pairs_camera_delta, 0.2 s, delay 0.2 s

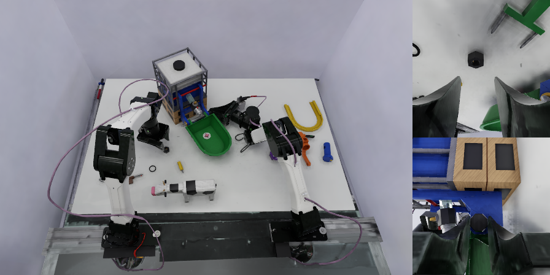R 32 -123 1152, -82 -50 27, -2 51 86, 22. L -183 25 1062, -3 51 86, 31 -82 49, 46. Camera 981, 2 -52 -86

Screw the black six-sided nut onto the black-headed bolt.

R: position x=+0 y=+0 z=+0 rotation rx=+0.1 ry=+0.1 rz=+0.0 grip=-22 | L: position x=-1 y=+9 z=+8 rotation rx=-0.5 ry=+0.0 rz=+0.1 grip=+1
